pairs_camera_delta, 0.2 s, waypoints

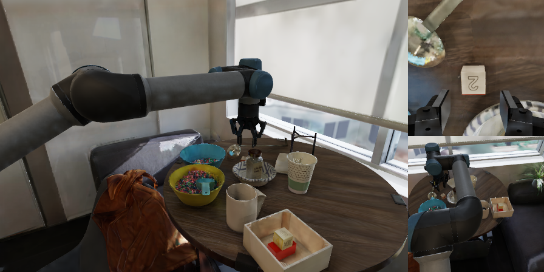R 164 23 911, 2 93 37, 90 14 -41, 44. Camera 461, -3 -93 -37

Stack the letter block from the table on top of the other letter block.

position x=-1 y=+8 z=+3 rotation rx=+0.1 ry=+0.3 rz=+0.0 grip=+1
